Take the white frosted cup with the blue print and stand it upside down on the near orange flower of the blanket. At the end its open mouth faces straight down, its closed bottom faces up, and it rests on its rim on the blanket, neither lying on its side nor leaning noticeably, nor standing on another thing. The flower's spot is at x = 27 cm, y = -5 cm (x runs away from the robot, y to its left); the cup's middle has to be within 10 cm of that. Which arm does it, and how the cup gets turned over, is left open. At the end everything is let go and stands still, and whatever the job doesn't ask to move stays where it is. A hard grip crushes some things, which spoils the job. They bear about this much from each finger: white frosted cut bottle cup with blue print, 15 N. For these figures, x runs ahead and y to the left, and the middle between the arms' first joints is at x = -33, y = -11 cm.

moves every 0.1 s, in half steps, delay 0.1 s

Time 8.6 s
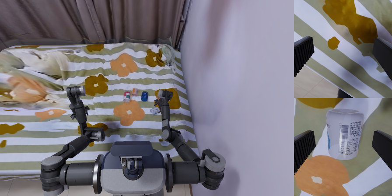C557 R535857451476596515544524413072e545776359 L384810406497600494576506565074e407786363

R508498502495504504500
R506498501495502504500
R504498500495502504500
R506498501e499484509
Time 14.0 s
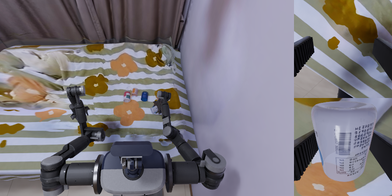C557 R530864455476595519545528415060e545775359 L384810406497600494576506565074e407786363

R497486510527482481500
R499486509528482479500
R498486508528482479500
R498484508527480481500
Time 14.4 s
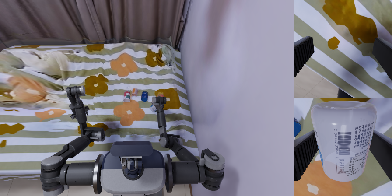C557 R529860457485593534558536427060e542786348 L384810406497600494576506565074e407786363

R496484507527482481500
R496484507527484481500
R494486506525482482500
R494486506526480483500
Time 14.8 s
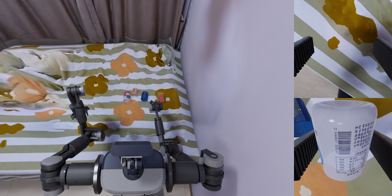C557 R528855460492584553574541447060e542796335 L384810406497600494576506565074e407786363

R495484509526482483500
R496486507527482481500
R496486507527482481500
R498496499513490489500
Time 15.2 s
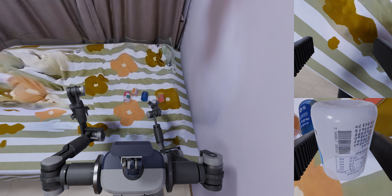C557 R526850464493572569586540467060e543801327 L384810406497600494576506565074e407786363

R501504494e512510495
Re511506502
hold
hold
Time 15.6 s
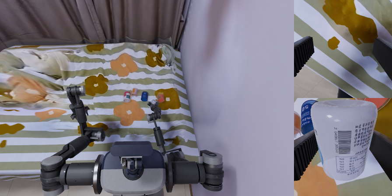C557 R527851463494572570587538468060e545803324 L384810406497600494576506565074e407786363

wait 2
R500502500e502500501
R501502503502502497500e503502499
R502502501505504491500e504504498
R499504502506504485500e507508495
R496502502510504483500e509508496
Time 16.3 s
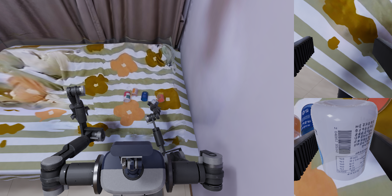C557 R527851463498570572587536467060e546804324 L384810406497600494576506565074e407786363

R495498504514502480500e513510494
R488496505517500480500e516512493
R477496503519498479500e516512493
R465492500523494476500e517514491
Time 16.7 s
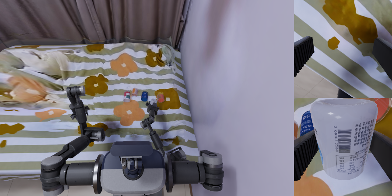C557 R525849465510558581591527469060e549807322 L384810406497600494576506565074e407786363

R454492496525490477500e519514491
R441492491527486478500e521514492
R430500485526482480500e521514492
R423506478526478480500e524514491
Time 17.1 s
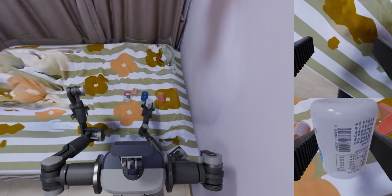C557 R512846463510539591597518482060e553810321 L384810406497600494576506565074e407786363

R415518467523474484500e524514491
R415528459520470486500e525514489
R419538452515470486500e524512491
R425544449513472486500e520510493
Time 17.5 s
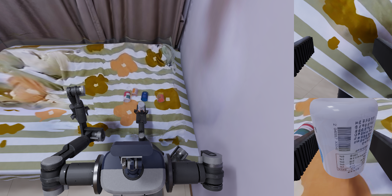C557 R494851456494524597599509504060e557812319 L384810406497600494576506565074e407786363

R434548447512472488500e519508495
R448548451508476491500e517508494
R460548458503480490500e514506496
R471536467501486494500e510504499
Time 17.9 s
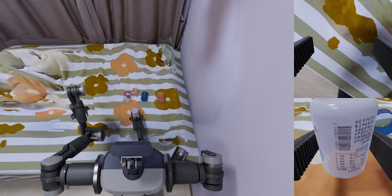C557 R483859447479519596598503521060e561814318 L384810406497600494576506565074e407786363

R486522480500492496500e505502499
R495510493e503502499
hold
hold
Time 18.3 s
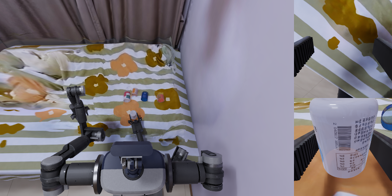C557 R480862443474519595597500526060e562814318 L384810406497600494576506565074e407786363

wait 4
R500504500
R500506500
R500504500
R500504500e490500489
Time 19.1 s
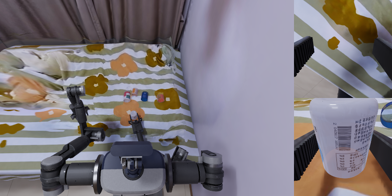C557 R480864443475519595597500526061e561814318 L384810406497600494576506565074e407786363

R500504500e486498487
R504510500
R500508500
R498504499
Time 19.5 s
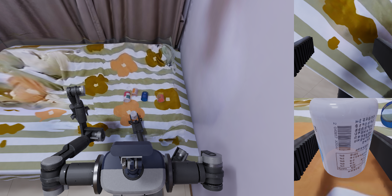C557 R480865443475519595597500526060e560814317 L384810406497600494576506565074e407786363

R500504500
R500506500
R498504499
R497504501
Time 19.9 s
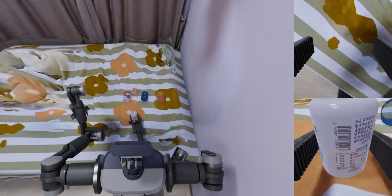C557 R480866443475519595597500526060e560814317 L384810406497600494576506565074e407786363

R499504502
R498504499
R500504500e491498492
R500500500
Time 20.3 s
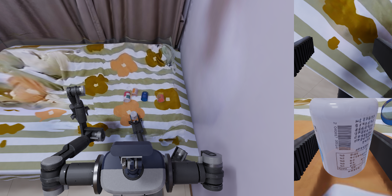C557 R480866443474518595596499527061e559813317 L384810406497600494576506565074e407786363

R500500500
hold
hold
hold
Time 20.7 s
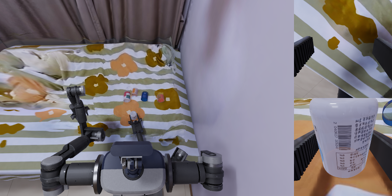C557 R480866443474519595597499526061e558813316 L384810406497600494576506565074e407786363

hold
R500500500500498500515
R500500500500498500515
R502500501500500500512
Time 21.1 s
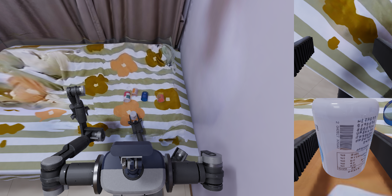C557 R479866443474519595596500527066e558813316 L384810406497600494576506565074e407786363

R500500500500500500505
hold
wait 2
R501482494
R504466486
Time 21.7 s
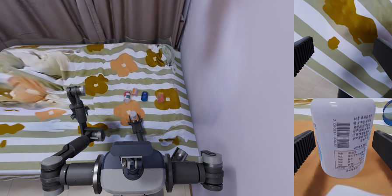C557 R479864443474519595596499527072e559814314 L384810406497600494576506565074e407786363

R510444476
R511428469
R513422466
R515424467
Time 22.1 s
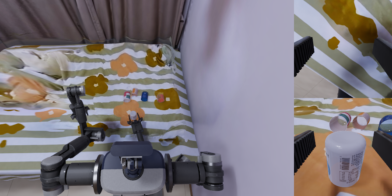C557 R480849437473518595596498528072e561816304 L384810406497600494576506565074e407786363

R509460480
R505494491e504502493
Re508502507
hold
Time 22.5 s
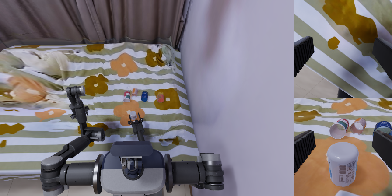C557 R482845434474519595596500527072e561817297 L384810406497600494576506565074e407786363

hold
hold
hold
hold
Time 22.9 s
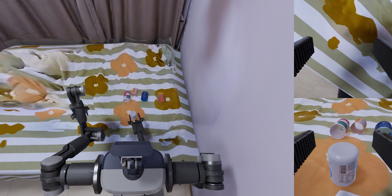C557 R482845434474519595596500527072e561817297 L384810406497600494576506565074e407786363

hold
hold
hold
hold
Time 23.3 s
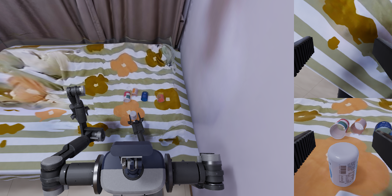C557 R482845434474519595596500527072e561817297 L384810406497600494576506565074e407786363

hold
hold
hold
hold
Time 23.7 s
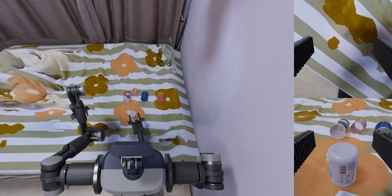C557 R482845434474519595596500527072e561817297 L384810406497600494576506565074e407786363

done
